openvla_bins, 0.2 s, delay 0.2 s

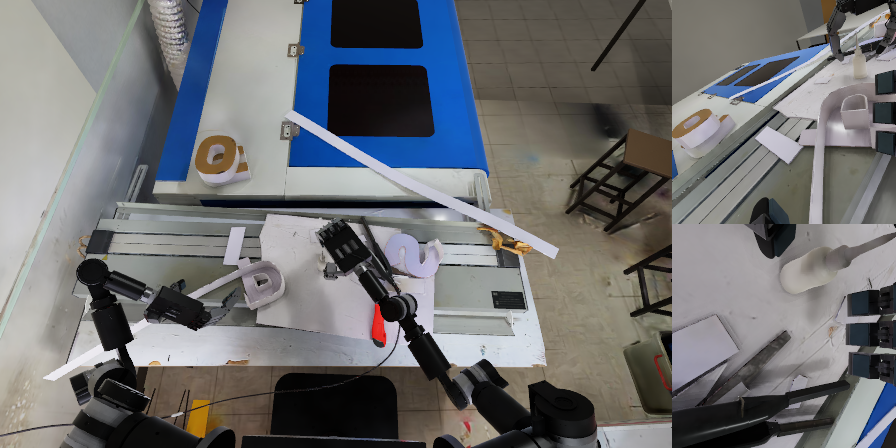R -16 123 1299, 0 47 88, -9 88 -47, 84, tips -111 -52 139, -137 -146 138, -113 -167 137, -88 -186 129. L -428 194 1199, 4 -64 77, 100 4 -2, 114, tips -112 41 144, -161 175 130, -136 196 130, -109 215 122. Camera 1273, 1 -47 -88

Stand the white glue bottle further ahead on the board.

124 129 131 129 128 129 170 128 128 128 132 133 128 132 133 129 132 133 129 128 128 128 128 128 128 255 128 128 128 128 128 128 128 128 128 128 128 128
